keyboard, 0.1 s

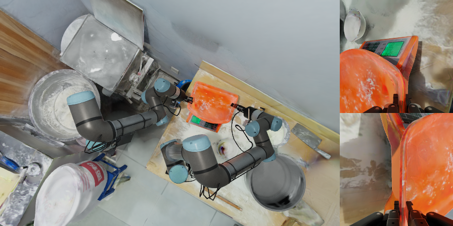R 417 1306 160, -48 76 43, -75 -62 25, 13. L 132 1304 184, 58 79 -18, -75 61 24, 13. Camera 1458, 0 100 8, 100 0 0

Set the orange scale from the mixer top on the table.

R> f1 x13 L> f1 x12
